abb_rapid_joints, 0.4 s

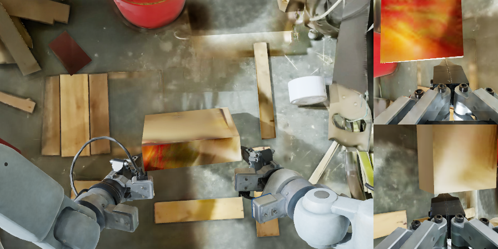R joints -48 26 -49 121 -13 -35 4, 303 -122 188, 57 35 -74, 79 2 61, 0. L joints -19 -60 134 -122 -49 19 -60, 299 103 192, 56 -37 -74, -79 1 -61, 0. Camera 132 12 1330, 20 -1 -98, -6 -100 0
T_ROB_R: MoveAbsJ [-47.6,25.7,-49.4,121.1,-13.0,-35.4,3.5], vmax, fine, tool0;
T_ROB_R: g_MoveTo 0.0;
T_ROB_L: MoveAbsJ [-19.5,-59.7,133.9,-121.7,-49.1,19.3,-59.6], vmax, fine, tool0;
T_ROB_L: g_MoveTo 0.0;

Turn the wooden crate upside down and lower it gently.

T_ROB_R: MoveAbsJ [-39.8,26.3,-41.9,123.2,-1.5,-35.3,-19.0], vmax, fine, tool0;
T_ROB_L: MoveAbsJ [-34.6,-59.0,133.5,-123.3,-55.9,9.9,-33.7], vmax, fine, tool0;
